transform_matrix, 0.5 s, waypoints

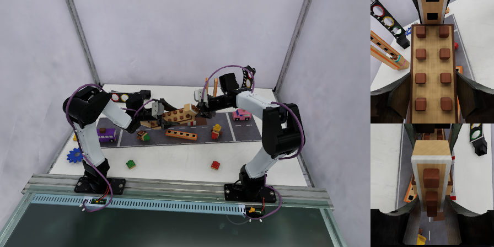R 280 -82 188, 13 89 -44, 87 11 47, 31. L 292 7 148, 11 -99 -1, -87 -9 -48, 63. Camera -459 -83 819, 72 5 -69, 6 -100 -1
right matrix: -0.471 0.873 0.126 0.280 0.442 0.111 0.890 -0.082 0.763 0.475 -0.438 0.188; gripper: 0.031
left matrix: -0.477 -0.872 0.112 0.292 -0.063 -0.093 -0.994 0.007 0.876 -0.481 -0.010 0.148; gripper: 0.063

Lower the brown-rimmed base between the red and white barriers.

right matrix: -0.468 0.878 0.101 0.277 0.428 0.125 0.895 -0.076 0.773 0.462 -0.435 0.184; gripper: 0.000
left matrix: -0.524 -0.848 0.074 0.285 -0.020 -0.075 -0.997 0.000 0.851 -0.524 0.022 0.161; gripper: 0.022
